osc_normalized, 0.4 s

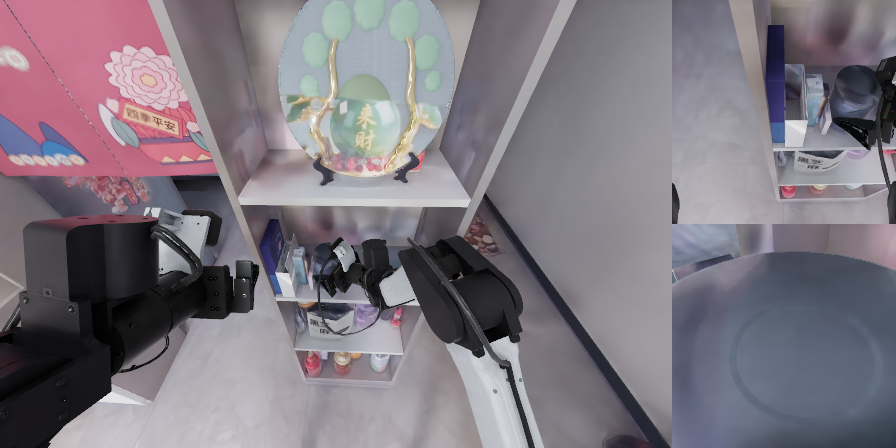R 486 71 66, 47 82 -34, 87 -50 -1, 97. L 269 203 332, 81 0 -58, 0 -100 0, 97. Camera 53 5 630, 74 6 -67, 6 -100 -3

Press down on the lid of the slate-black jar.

[-0.087, -0.176, 0.011, 0.000, 0.003, 0.005, -1.00, 0.000, 0.000, 0.000, 0.000, 0.000, 0.000, -0.99]
